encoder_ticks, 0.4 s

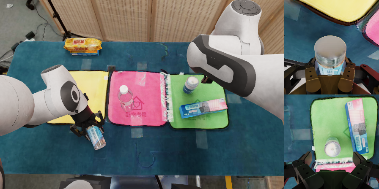R joints -7 5 11 -128 -1 133 48, 534 -215 191, 0 0 -100, -100 -2 0, 85. L joints 0 3 4 -156 -21 126 -57, 262 217 63, -47 -32 -82, 56 -83 0, 51. Camera 154 0 849, 36 4 -93, 9 -100 0
1964,2107,2175,590,2036,3565,2597,85,2052,2086,2097,275,1814,3481,1397,51

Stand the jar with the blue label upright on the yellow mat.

1964,2107,2175,590,2036,3565,2597,85,2054,2079,2098,276,1819,3471,1392,11
